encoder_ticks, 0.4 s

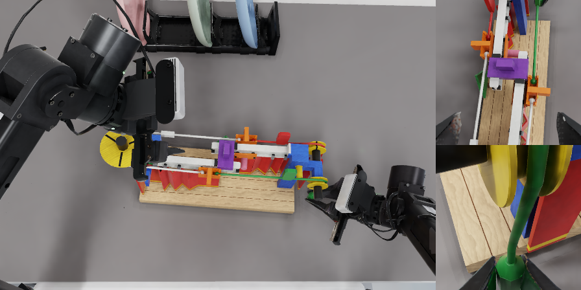R joints -18 77 28 -25 -59 -74, 246 -227 55, 35 75 -57, 91 -42 1, 16. L joints -35 92 114 -80 24 50, 265 47 319, 15 -58 -80, -99 -4 -16, 59. Camera -5 9 853, 42 -4 -91, 0 -100 4
1842,2924,2372,1768,1381,1207,16,1649,3097,3340,1141,2319,2620,59

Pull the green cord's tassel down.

1844,2967,2346,1831,1413,1216,0,1649,3097,3340,1141,2319,2620,60
